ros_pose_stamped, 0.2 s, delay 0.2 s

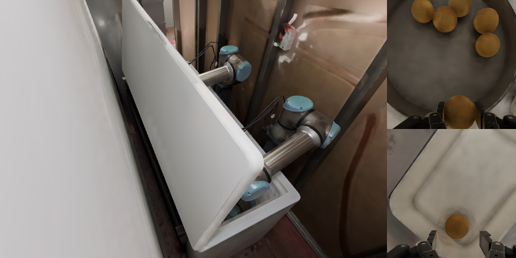R 517 -229 94, 3 -13 -99, -54 83 -12, 63. L 415 453 84, 0 0 -100, -98 -19 0, 45. Camera 769 695 1471, -31 -59 -75, -89 46 0
right_pose: {position: {x: 0.5173, y: -0.2286, z: 0.0939}, orientation: {x: 0.282, y: -0.957, z: 0.066, w: 0.005}}
right_gripper: {position: 0.0634}
left_pose: {position: {x: 0.4147, y: 0.4526, z: 0.0838}, orientation: {x: -0.772, y: 0.636, z: 0.000, w: 0.001}}
left_gripper: {position: 0.0446}

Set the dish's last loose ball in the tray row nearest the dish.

right_pose: {position: {x: 0.5160, y: -0.2290, z: 0.0926}, orientation: {x: 0.282, y: -0.957, z: 0.066, w: 0.006}}
right_gripper: {position: 0.0629}
left_pose: {position: {x: 0.4221, y: 0.4267, z: 0.0836}, orientation: {x: -0.752, y: 0.659, z: -0.003, w: -0.008}}
left_gripper: {position: 0.0044}
